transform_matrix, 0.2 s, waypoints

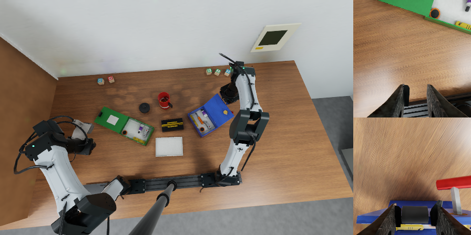R 418 -335 128, -1 0 -100, -91 -41 1, 43. L 201 361 214, 20 -5 -98, -20 -98 1, 27. Camera 55 -27 896, 34 -2 -94, -8 -100 -1
right matrix: 0.410 -0.912 -0.010 0.418 -0.912 -0.410 0.004 -0.335 -0.008 0.007 -1.000 0.128; gripper: 0.043
left matrix: 0.959 -0.201 0.200 0.201 -0.195 -0.980 -0.048 0.361 0.205 0.007 -0.979 0.214; gripper: 0.027

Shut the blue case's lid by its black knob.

right matrix: 0.409 -0.912 0.004 0.419 -0.912 -0.409 0.001 -0.335 0.000 -0.004 -1.000 0.134; gripper: 0.044
left matrix: 0.960 -0.200 0.198 0.202 -0.194 -0.980 -0.047 0.361 0.204 0.007 -0.979 0.214; gripper: 0.026
